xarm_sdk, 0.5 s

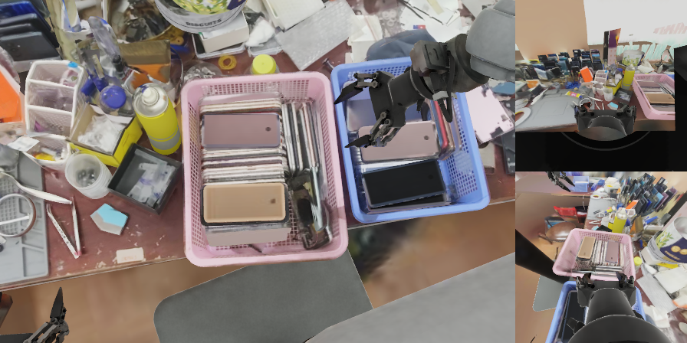R 384 -228 192, 12 56 -82, 99 -17 3, 79. L 293 322 231, 78 -24 -57, -29 -96 0, 89. Camera 126 25 1090, 25 -10 -96, -36 -93 0
right.set_servo_cartesian([383.7, -228.2, 192.3, 177.9, -35.1, 81.5])
right.set_gripper_position(754)
left.set_servo_cartesian([292.8, 322.0, 231.1, 179.5, -55.0, -16.5])
left.set_gripper_position(850)

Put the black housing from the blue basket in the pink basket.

right.set_servo_cartesian([286.7, -361.0, 163.2, 178.5, -27.1, 80.9])
right.set_gripper_position(757)
